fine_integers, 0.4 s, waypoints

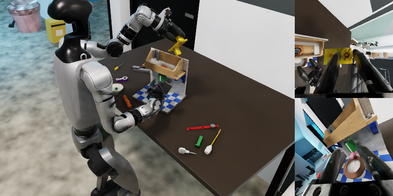R 332 -57 120, 74 67 8, 62 -65 -44, 40. L 393 -94 343, 68 -47 -56, 18 -63 75, 28. Camera -293 -829 783, 47 65 -60, 81 -58 0
33195,-5732,12033,-16956,-2352,-15307,4047,39264,-9390,34301,21991,6046,7780,2797

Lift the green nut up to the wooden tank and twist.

33024,-5620,12034,-16936,-2378,-15278,3988,39464,-7702,27561,27648,5246,11387,0
